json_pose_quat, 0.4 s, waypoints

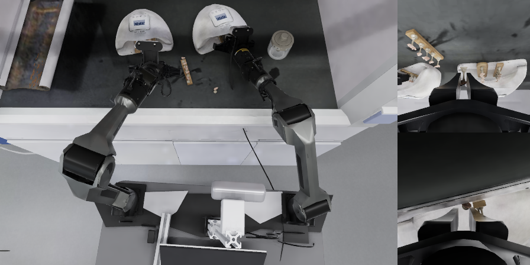R 632 -34 26, 88 36 -31, -30 93 23, 14. L 433 201 99, 67 -1 -74, 2 100 0, 9. Camera -44 40 852, 31 2 -95, 5 -100 0
{"right": {"position": [0.632, -0.034, 0.026], "rotation": [0.558, -0.058, 0.807, 0.184], "gripper": 0.014}, "left": {"position": [0.433, 0.201, 0.099], "rotation": [0.360, 0.008, 0.933, -0.005], "gripper": 0.009}}

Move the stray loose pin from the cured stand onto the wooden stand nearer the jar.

{"right": {"position": [0.631, -0.033, 0.026], "rotation": [0.557, -0.063, 0.807, 0.186], "gripper": 0.000}, "left": {"gripper": 0.008}}
